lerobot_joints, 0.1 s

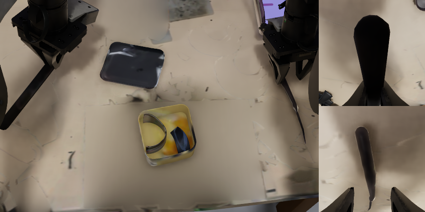R joints -2 147 128 -88 4 -15, 419 -258 34, -30 -6 -95, 23 -97 -1, 37. L joints -11 132 117 -83 -7 19, 412 174 94, -12 16 -98, -52 -85 -7, 12. Camera -7 -14 695, 48 0 -88, 0 -100 0
{"right_j1.pos": -2.1, "right_j2.pos": 146.6, "right_j3.pos": 127.7, "right_j4.pos": -88.2, "right_j5.pos": 4.4, "right_j6.pos": -14.9, "right_grip.pos": 42, "left_j1.pos": -10.8, "left_j2.pos": 132.4, "left_j3.pos": 117.4, "left_j4.pos": -83.4, "left_j5.pos": -7.4, "left_j6.pos": 19.3, "left_grip.pos": 13}

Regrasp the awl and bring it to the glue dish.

{"right_j1.pos": -1.9, "right_j2.pos": 147.7, "right_j3.pos": 127.2, "right_j4.pos": -88.4, "right_j5.pos": 4.9, "right_j6.pos": -13.9, "right_grip.pos": 42, "left_j1.pos": -10.9, "left_j2.pos": 132.2, "left_j3.pos": 117.6, "left_j4.pos": -83.6, "left_j5.pos": -7.6, "left_j6.pos": 19.3, "left_grip.pos": 0}
